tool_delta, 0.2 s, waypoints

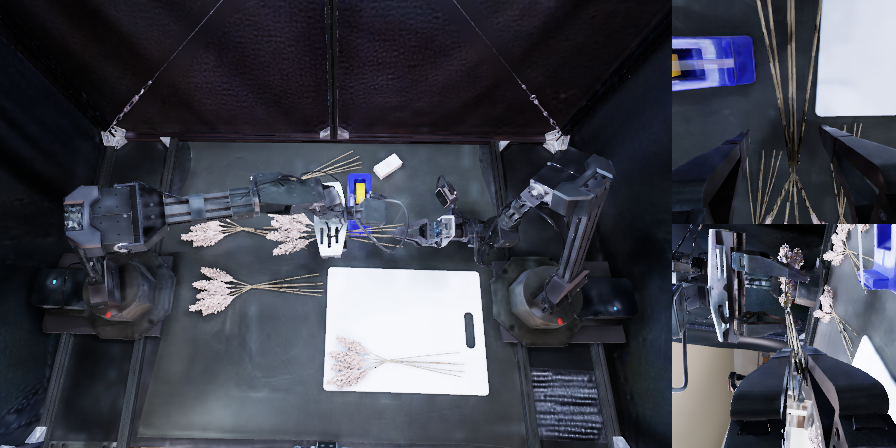R 126 851 292, -100 -6 0, -6 99 15, 4. L 0 852 290, 23 97 1, 1 1 -100, 54. Camera 971, 0 94 34, 100 0 0

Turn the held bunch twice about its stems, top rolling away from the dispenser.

R500500499499501452496 L498500500500499500501
